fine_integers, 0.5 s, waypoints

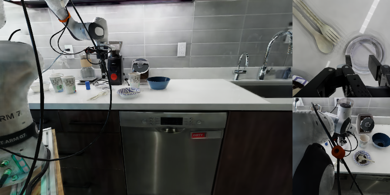R 401 -428 110, 1 5 -100, 97 -24 0, 33. Camera -554 -136 301, 78 -52 -34, -56 -83 -2
40094,-42808,11025,-24477,-19120,-631,3322

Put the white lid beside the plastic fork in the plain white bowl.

38806,-43070,10634,-24854,-19201,-37,3384
